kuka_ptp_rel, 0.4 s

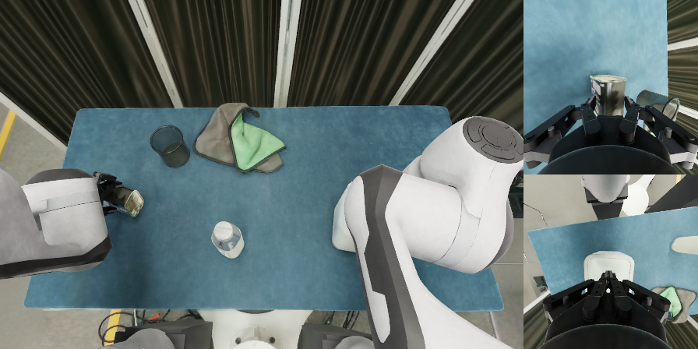R joints -22 -43 19 -165 15 122 126, 304 -272 234, -1 1 -100, 13 99 0, 1. L joints -2 1 17 -157 -91 165 -13, 383 379 83, 41 -14 -90, 85 -28 44, 57. Camera 124 -21 869, 39 1 -92, 3 -100 0

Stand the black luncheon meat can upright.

R: GRIP(0.0)
L: PTP_REL {A1 0.36, A2 0.16, A3 -0.35, A4 0.12, A5 0.83, A6 -0.03, A7 -0.85}
L: GRIP(85.0)
